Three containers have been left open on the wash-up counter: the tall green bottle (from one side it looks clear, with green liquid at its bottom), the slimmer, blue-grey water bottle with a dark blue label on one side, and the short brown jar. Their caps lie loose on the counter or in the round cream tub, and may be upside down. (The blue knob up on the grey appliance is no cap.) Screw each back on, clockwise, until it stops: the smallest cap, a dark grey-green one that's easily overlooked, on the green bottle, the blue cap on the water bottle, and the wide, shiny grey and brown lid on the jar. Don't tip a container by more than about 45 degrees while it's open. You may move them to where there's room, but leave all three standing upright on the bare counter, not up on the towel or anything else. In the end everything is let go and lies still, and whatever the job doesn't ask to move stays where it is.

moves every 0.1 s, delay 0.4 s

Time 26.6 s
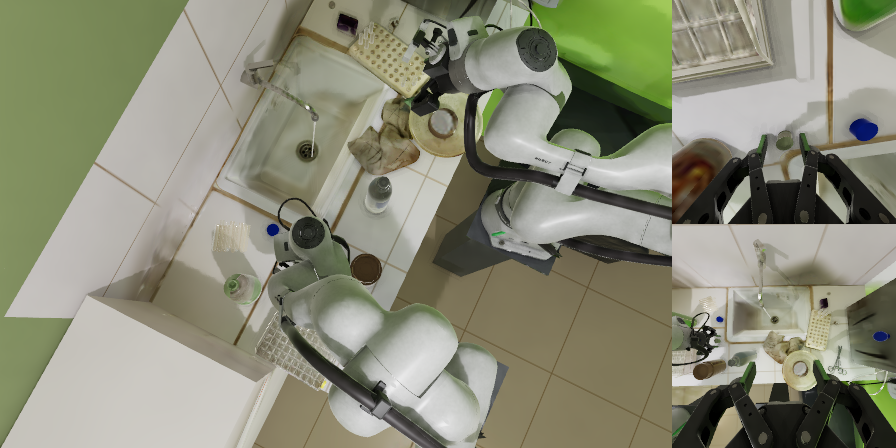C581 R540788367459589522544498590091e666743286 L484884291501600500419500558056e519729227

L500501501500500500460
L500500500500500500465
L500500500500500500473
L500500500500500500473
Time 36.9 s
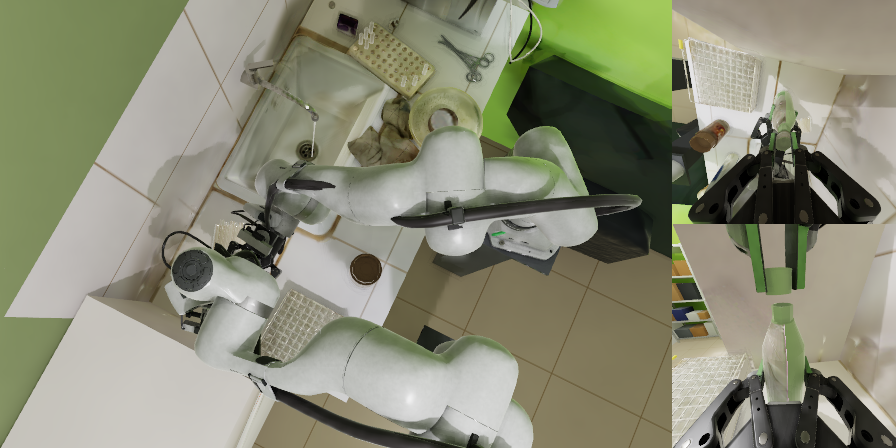C581 R438849263448514416415500553057e549749302 L441822267500600501403500524027e542718213

L498523499
L499524499
L499524499
L499524498
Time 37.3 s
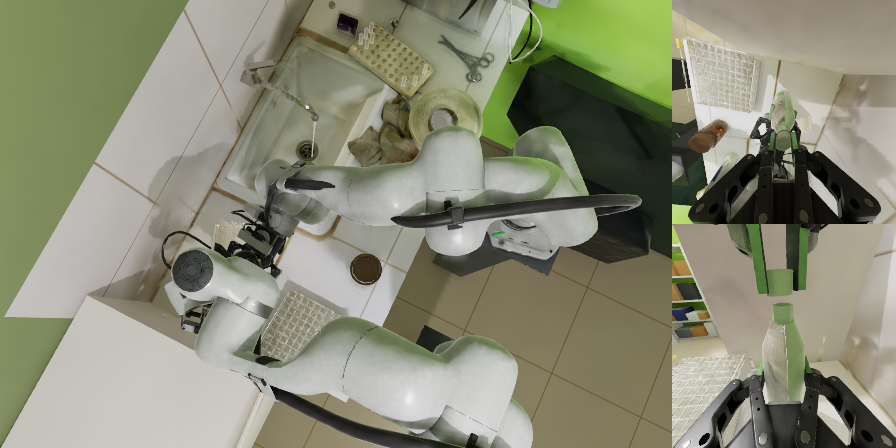C581 R438849263448514416415500553057e549749302 L440822267499600501403499524027e542718213

L499524498
L499524498
L499524498
L499524498
L499524498
L499524498
L499522499
L499520499
L499514499
L499508500
L499503500
L499497500
L499495500
L499493501
L499493500
L500494500
L501495500
L501496499
L501496499
L501496499
L501497500
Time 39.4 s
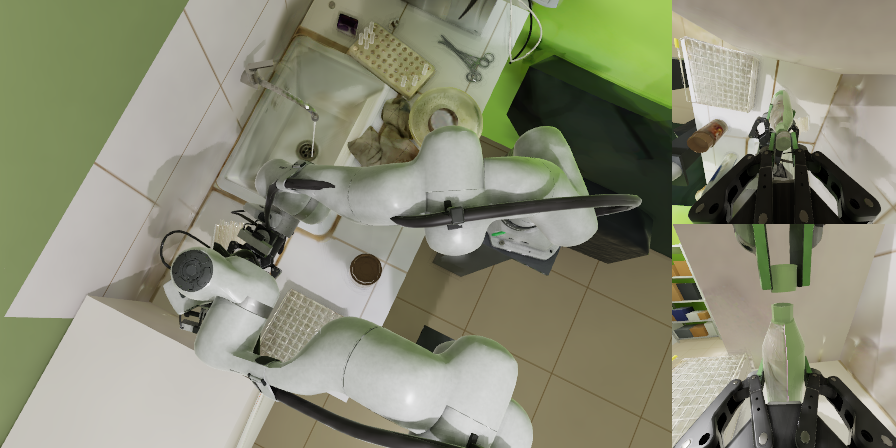C581 R438849263448514416415500553057e549749302 L439821267498600502403498524027e542718213

L500498500
hold
hold
hold
L499502499
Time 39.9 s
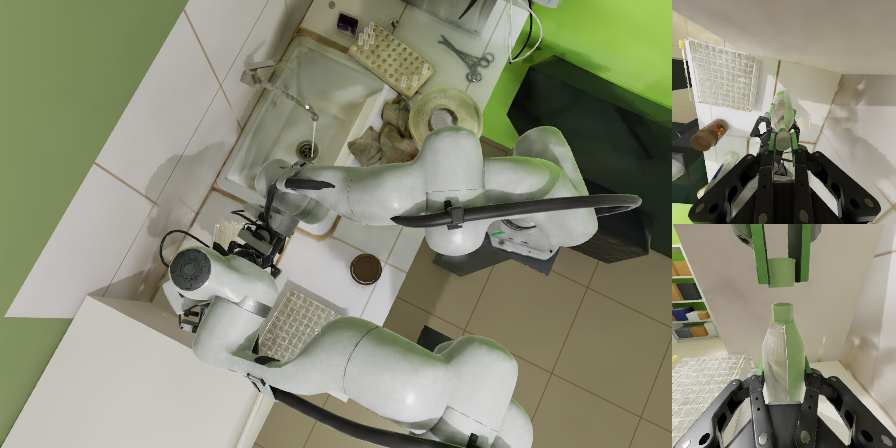C581 R438849263448514416415500553057e549749302 L440820267500600501403500524027e542718213

L499502500
hold
hold
hold
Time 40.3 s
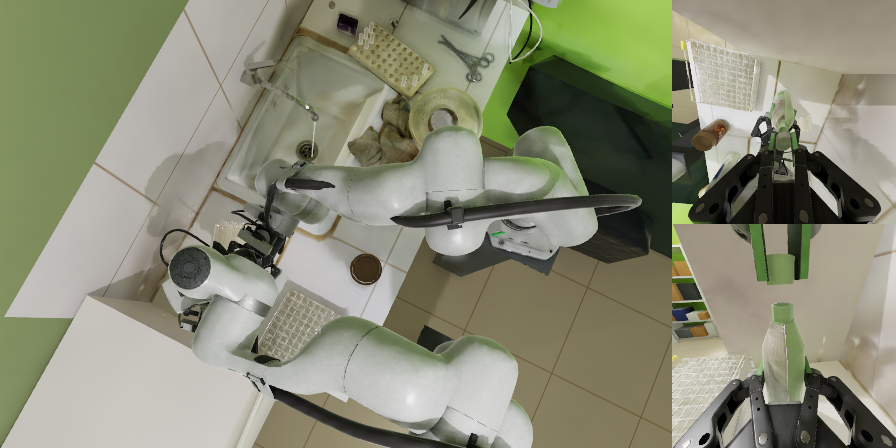C581 R438849263448514416415500553057e549749302 L440820267500600500403500524027e542718213

hold
hold
hold
hold
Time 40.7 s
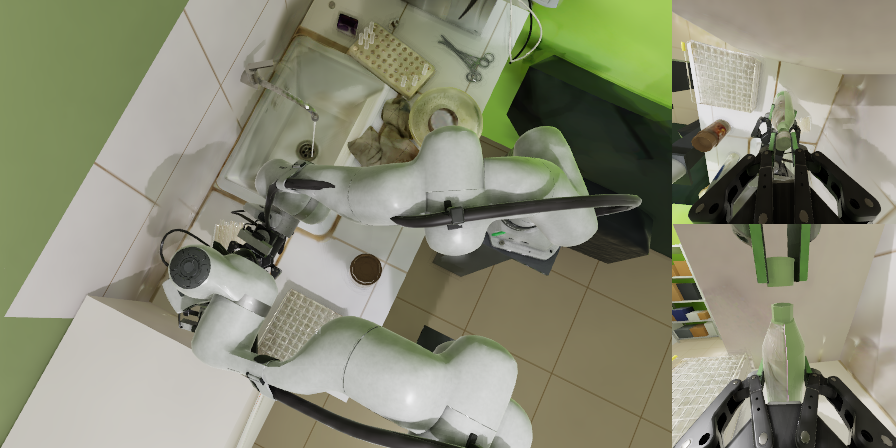C581 R438849263448514416415500553057e549749302 L440820267500600500403500525027e542718213

hold
L499501500
L499503499
L499505499
L499507499
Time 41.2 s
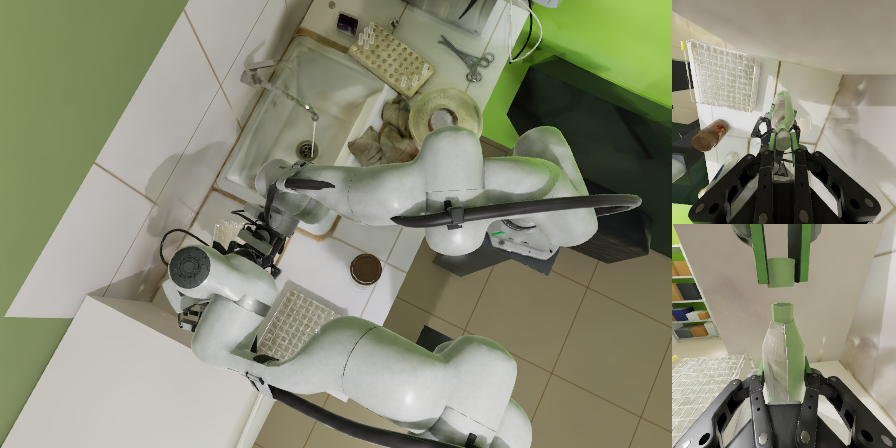C581 R438849263448514416415500553057e549749302 L440820267500600500403500524027e541718213

L499509500
L499510500
L499511500
L500512500
L500500500500500500490
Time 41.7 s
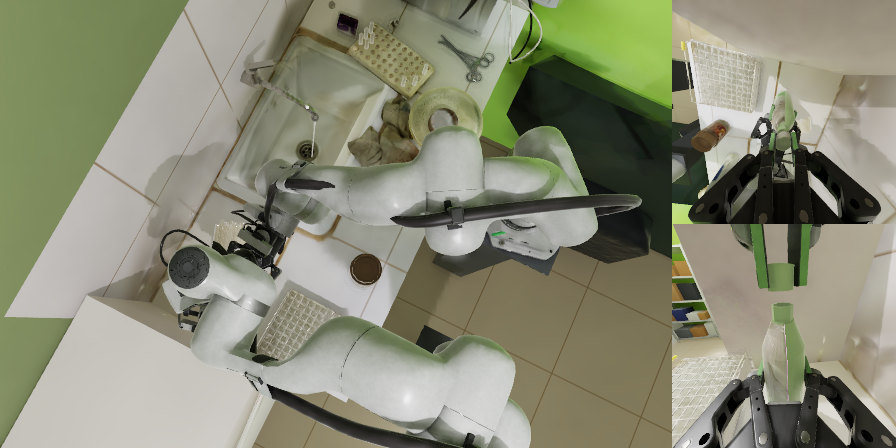C581 R438849263448514416415500553057e549749302 L440822267501600500403501524027e541718213

hold
hold
hold
hold
L500502500
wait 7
L500508500
L500509500
L500509500500485500490
L500508500500470500490
L500507500500459500490
L501507500500454500490
L501508501500451500490
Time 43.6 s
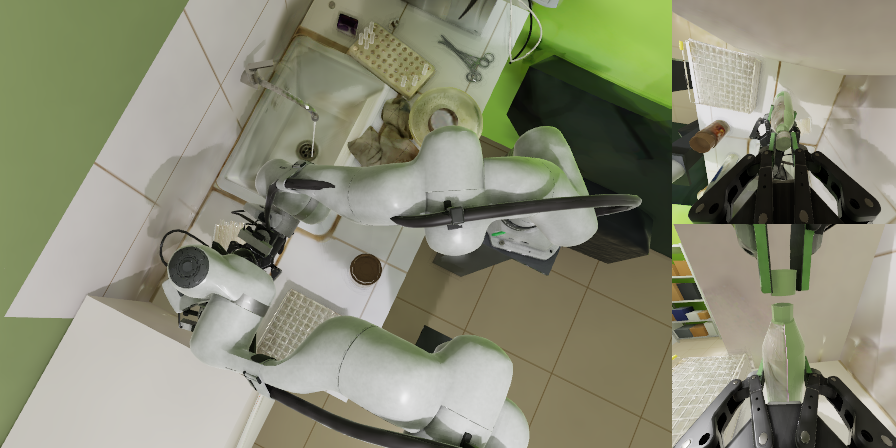C581 R438849263448514416415500553057e549749302 L440822267501600500402501521027e540718213

L501507501500450500490
L501507501500465500490
L501506501500480500490
L501506501500491500490
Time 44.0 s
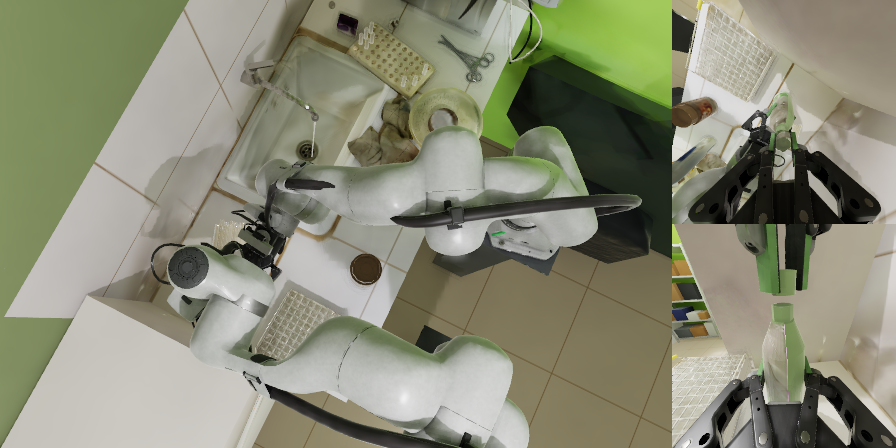C581 R438849263448514416415500553057e549749302 L440822267501600500403500477027e540718213

L501506501500496500490
L500500500500500500490
hold
hold
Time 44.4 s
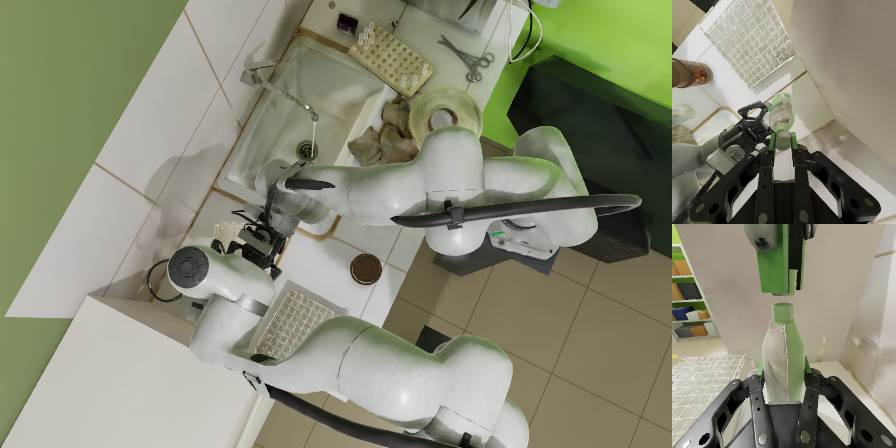C581 R438849263448514416415500553057e549749302 L439822267501600500414500450027e540718213

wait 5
R501500500500500499534
R501500500500500499534
R501500500500500499534
R499498499500500500526
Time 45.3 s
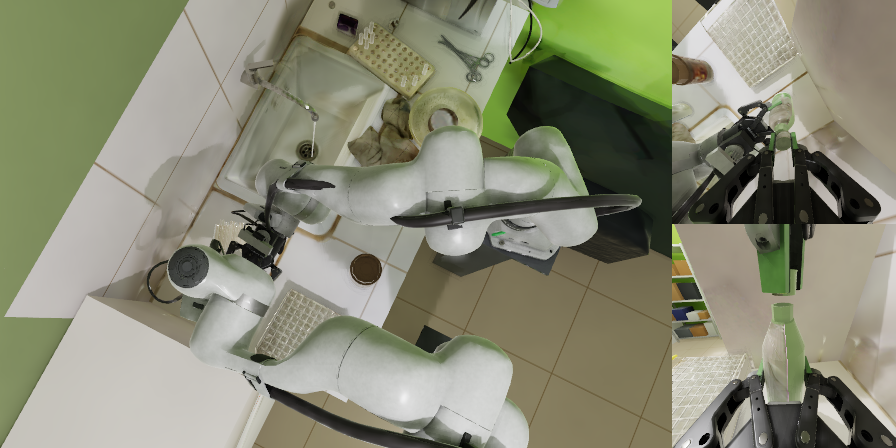C581 R438849263448514416415500553057e549749302 L439822267501600500414500449027e540718213

R496494499500500501517
R495492499500500501508
R495492499
R495493499
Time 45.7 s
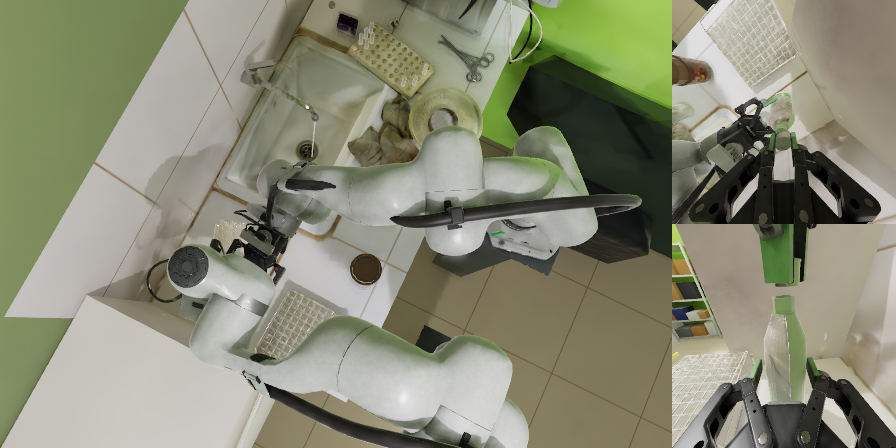C581 R440851263448515416415501553083e549749302 L439822267500600500413500450027e540719213

R496494499
R498497499
hold
hold
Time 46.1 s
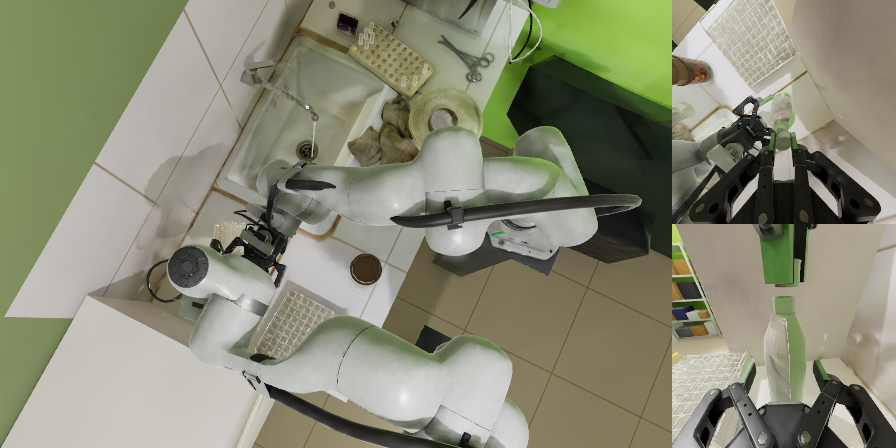C581 R439850263448515416415500553091e549749302 L439822267500600500413500450027e540719213

hold
R501500502 L501497499
R502500504 L501494499
R505499509 L501488500500499500490
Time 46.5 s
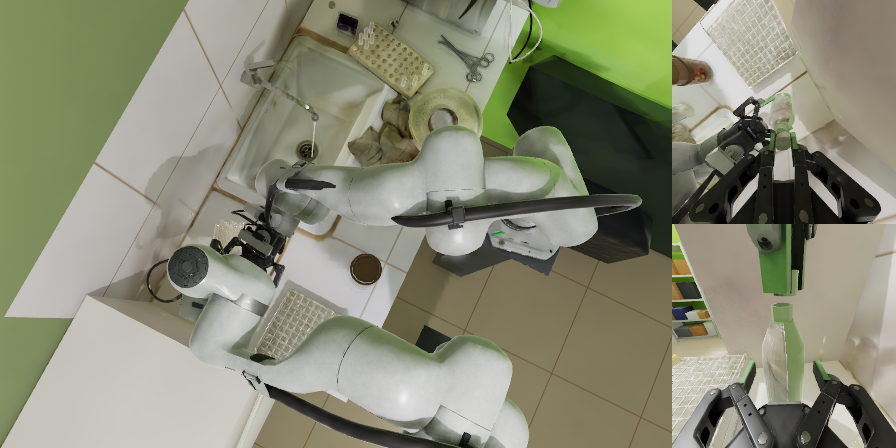C581 R438849263448515416415500553091e550748302 L439822267501600500413500450027e540719213

R509498514 L502481501501499499490
R515496523 L506474507504497497490
R520494530 L509467513507496495490
R526489536 L518466524513495491490
R530484539497500501500 L524466533517494488490
R534478542496500501466 L532468543523492484490
R536474542496501502466 L537470550527490481490
R539467543496501502468 L541470557530489477490
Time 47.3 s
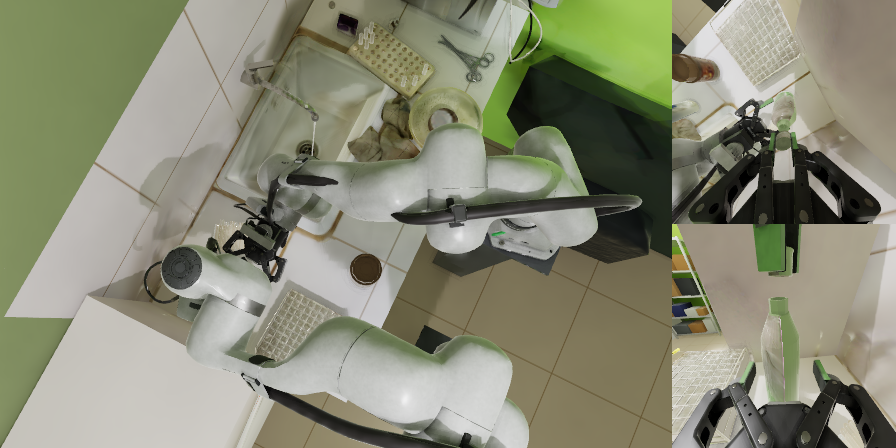C581 R441850269447517417415499553091e551747304 L441817269506600504415507447027e540718213

R541462544495501503478 L544469561532488475490
R543456547495500503488 L546468565533487473490
R545452551494499503500 L547469568534487472490
R546448555493498504500 L549471569535487471490
